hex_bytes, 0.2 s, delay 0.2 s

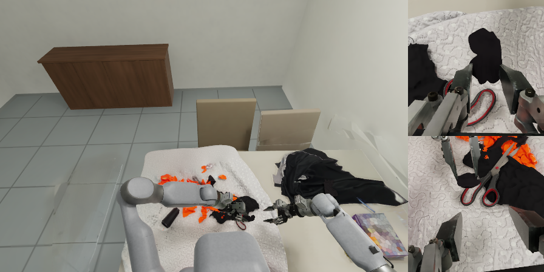R 298 1049 427, -69 71 14, 19 -1 98, 55. L 210 1081 425, 73 68 -10, -13 0 -99, 29. Camera 1202, -1 72 69, 100 2 0

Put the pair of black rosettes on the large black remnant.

7FC7FF8098008008005D68087F67FF800800800FFF
